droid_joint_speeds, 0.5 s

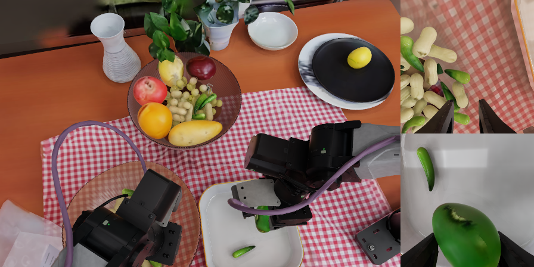R joints 48 91 55 -47 -17 -20, 151 -154 68, -15 28 -95, 92 -32 -24, 48. L joints -56 111 81 -51 5 -16, 208 62 77, 2 -18 -98, -66 -74 12, 21. Camera 117 25 698, 38 -19 -91, -45 -89 0

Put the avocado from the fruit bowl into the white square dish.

[0.00, 0.11, 0.00, 0.01, -0.01, -0.01, 0.51, 0.00, 0.01, 0.02, -0.02, 0.00, 0.00, 0.78]
